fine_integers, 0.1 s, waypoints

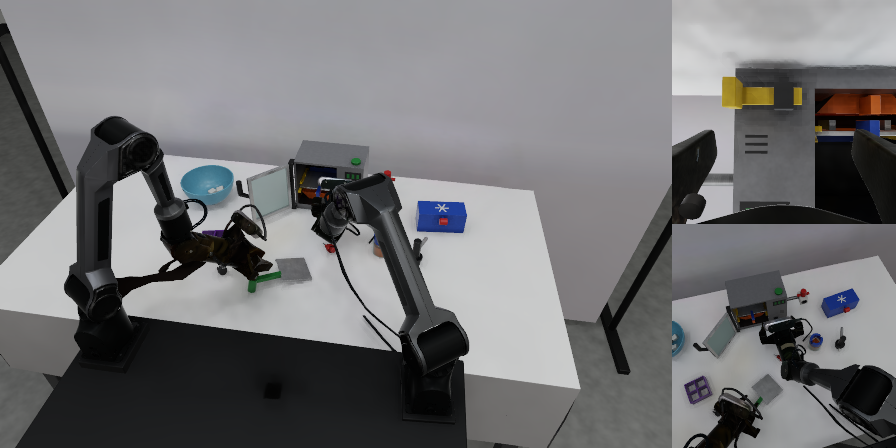R 524 -66 73, 91 -1 -41, 0 100 -1, 98. L 280 87 74, 54 -53 -66, 74 66 8, 34. Camera -498 -229 888, 75 13 -65, 18 -98 0
52363,-6588,7291,5,19914,-86,9783,27980,8686,7367,9838,20947,-3435,3443

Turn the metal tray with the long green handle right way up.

52362,-6690,7253,3,19960,1,9886,26783,8338,6480,10115,21110,-3821,3532
